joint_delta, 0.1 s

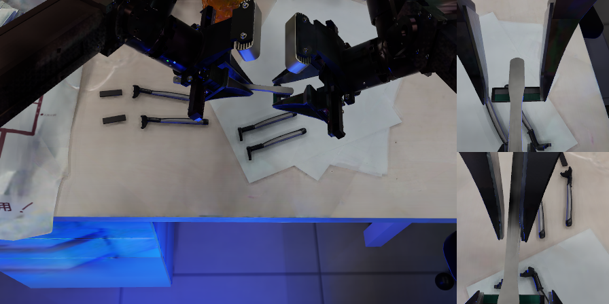R joints 10 103 82 -50 -48 -68, 362 -110 148, 6 76 -64, 100 -7 1, 37. L joints -30 118 104 -45 45 53, 367 -55 159, -6 -78 -62, -99 10 -2, 10. Camera -1 -1 697, 44 -5 -89, -1 -100 5

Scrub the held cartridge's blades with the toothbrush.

R500500500500500500463 L506520528478488510490
